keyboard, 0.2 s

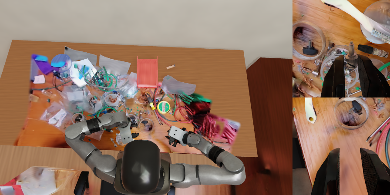R 117 934 113, -65 71 27, 39 0 92, 21. L -79 952 140, 15 98 -10, -96 12 -25, 13. Camera 1051, 1 95 31, 100 -1 0

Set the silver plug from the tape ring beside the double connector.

R> x1 L> a47 f6 s18 k1 q8 j3 x13
